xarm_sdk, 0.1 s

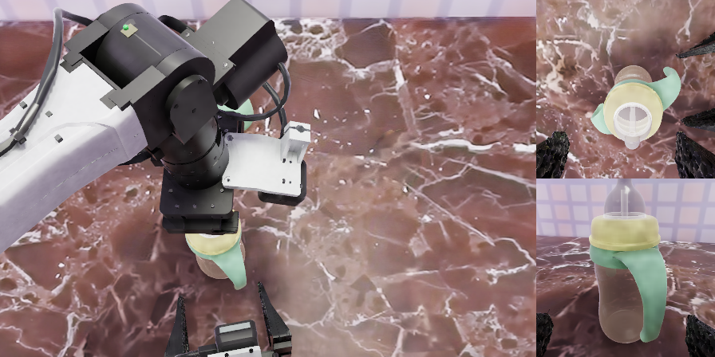R 175 69 71, 98 18 -1, 18 -98 -4, 91. L 256 65 188, 5 -9 -99, -100 4 -5, 71. Camera 2 -2 761, 43 2 -90, 0 -100 -2
right.set_servo_cartesian([175.3, 69.1, 70.8, -104.9, -87.6, -64.7])
right.set_gripper_position(826)
left.set_servo_cartesian([255.5, 65.3, 188.2, -177.2, -5.2, -92.4])
left.set_gripper_position(644)

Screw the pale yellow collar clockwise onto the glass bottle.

right.set_servo_cartesian([172.0, 59.4, 72.1, -163.7, -88.8, -7.0])
right.set_gripper_position(835)
left.set_servo_cartesian([251.4, 69.7, 191.0, -178.6, -3.8, -92.2])
left.set_gripper_position(641)
